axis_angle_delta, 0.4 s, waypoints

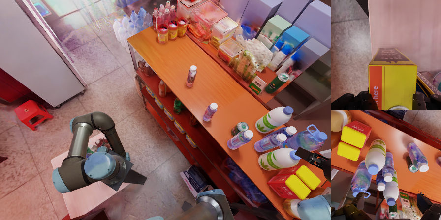R 372 -364 1227, 48 -1 -87, -1 100 -2, 88. L 63 583 164, 5 8 -100, -85 53 0, 50. Camera 63 12 1793, 36 20 -91, 49 -87 0

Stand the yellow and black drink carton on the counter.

left position: 0.1 0.1 0.1; rotation: 0.49 -0.80 0.33 0.1; gripper: 1.1
